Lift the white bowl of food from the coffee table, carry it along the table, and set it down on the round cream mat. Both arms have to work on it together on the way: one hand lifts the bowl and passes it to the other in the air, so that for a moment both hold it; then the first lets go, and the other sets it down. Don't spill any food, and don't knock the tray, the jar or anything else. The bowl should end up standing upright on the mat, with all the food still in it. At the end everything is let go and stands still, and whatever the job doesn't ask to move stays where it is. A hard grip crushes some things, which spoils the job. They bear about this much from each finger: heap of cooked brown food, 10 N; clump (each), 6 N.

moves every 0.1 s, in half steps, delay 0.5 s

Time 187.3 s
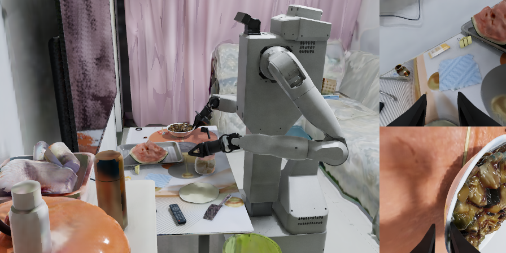C520 R504712819440579490422439487015e638675785 L499681652407534517528533590034e658669632

R496502498500498500487
R496502498500498500487
R502504498
R502504498
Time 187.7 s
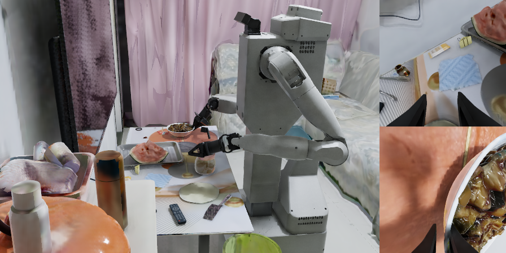C520 R503713819439579490422438487013e637676785 L499681652407534517528533590034e658669632

hold
R500500500
R500496500
R502488500
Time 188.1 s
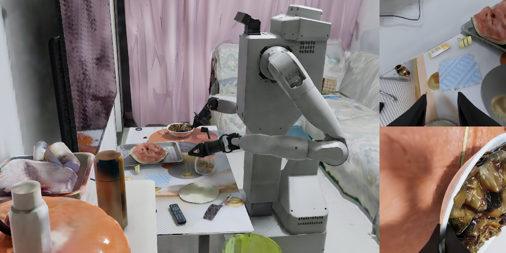C520 R502713819439578490423438486004e637676785 L499681652407534517528533590034e658669632

R502482500
R502472500
R496462500
R494456499
R490456501499500506496
R488460501499500510497
R484466500501500510497e503496512
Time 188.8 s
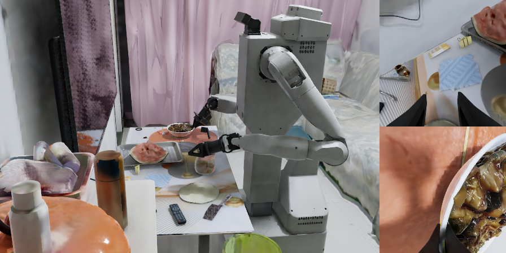C520 R502713819440580490422439486004e636676786 L499681652407534517528533590034e658669632

R482466500501500512497e503496512
R482466500501500512497
R482468500499500512497
R480466498499500512496
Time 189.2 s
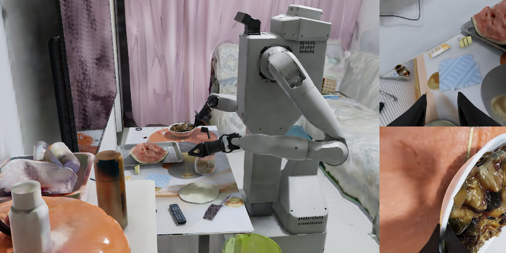C520 R505711819444582490419443486004e637676786 L499681652407534517528533590034e658669632

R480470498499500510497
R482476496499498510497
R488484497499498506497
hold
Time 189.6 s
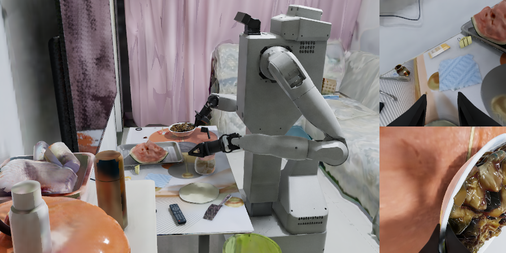C520 R505711819444582490419443486004e637676787 L499681652407534517528533590034e658669632

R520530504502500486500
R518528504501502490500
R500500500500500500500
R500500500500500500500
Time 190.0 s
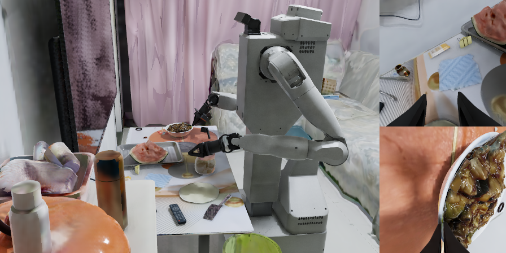C520 R501704819437577489424436487001e637676788 L499681652407534517528533590034e658669632

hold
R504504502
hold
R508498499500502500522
